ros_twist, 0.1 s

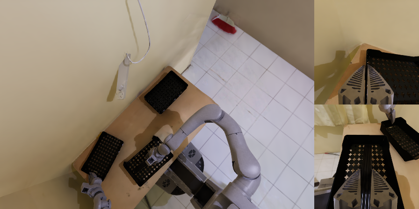R 359 109 85, 5 49 -87, 100 -9 0, 38. L 607 489 48, 66 9 -75, 31 -94 16, 6. Camera 400 -34 1366, 16 -16 -97, -72 -69 -1

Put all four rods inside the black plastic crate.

right_twist: {linear: {x: -0.001, y: 0.000, z: -0.003}, angular: {x: 0.00, y: 0.00, z: 0.00}}
right_gripper: {position: 0.033}
left_twist: {linear: {x: 0.002, y: -0.007, z: 0.000}, angular: {x: 0.00, y: 0.00, z: 0.00}}
left_gripper: {position: 0.034}
